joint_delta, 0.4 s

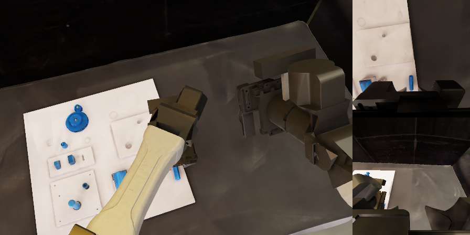R joints 0 72 71 -41 0 0, 339 -252 223, 75 0 -66, -1 -100 0, 74. L joints -43 137 127 -70 -6 -35, 336 -76 52, 19 -2 -98, -14 -99 0, 33. Camera 139 -5 766, 41 -14 -90, -33 -94 0

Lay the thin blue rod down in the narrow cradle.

L502494497494501496499
